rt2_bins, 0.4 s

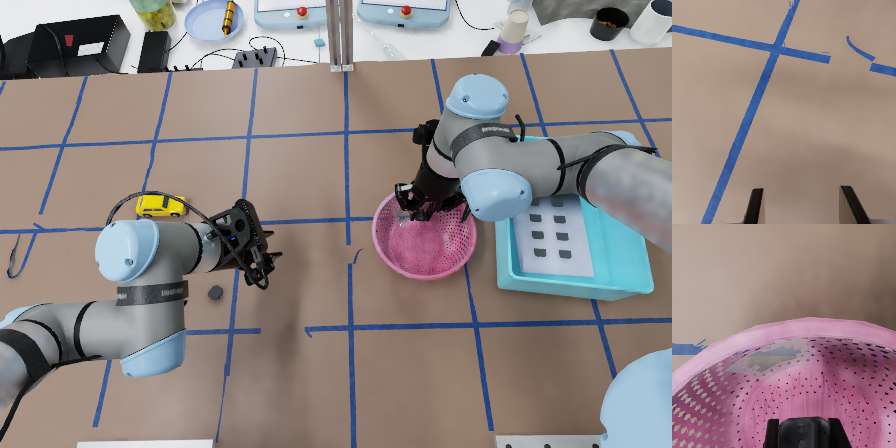R 522 -152 75, -7 11 -99, -4 -99 -11, 29. L 453 142 105, 35 -43 -84, -91 -35 -20, 42. Camera 167 -10 806, 42 4 -91, -2 -100 -5

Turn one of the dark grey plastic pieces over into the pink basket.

0 129 125 119 118 122 122 255 130 136 123 143 137 120 132
